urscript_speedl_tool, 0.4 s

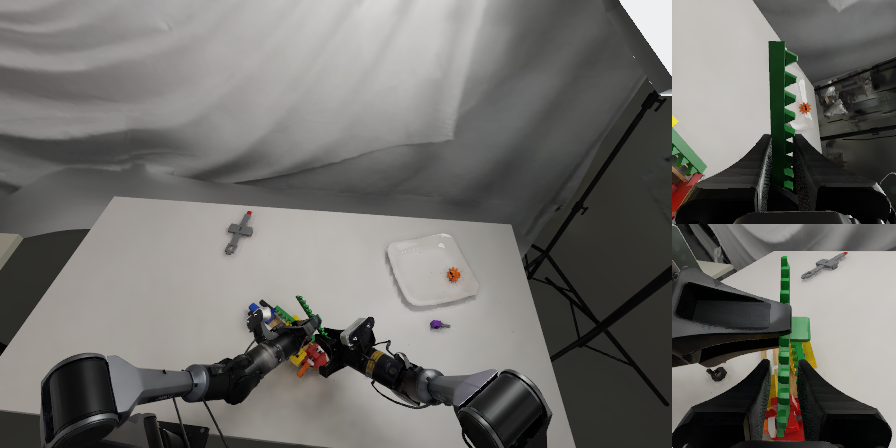R -6 793 320, -77 34 55, 64 33 69, 20. L -32 770 341, 65 34 68, 51 -86 -5, 16. Camera 919, 2 77 64, 100 -3 0

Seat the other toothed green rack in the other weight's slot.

speedl(in_tool([-0.004, 0.004, -0.042, -0.01, -0.01, 0.00]), a=5) # right
rq_move(201) # right
speedl(in_tool([0.000, 0.000, 0.000, 0.00, 0.00, 0.00]), a=5) # left
rq_move(241) # left
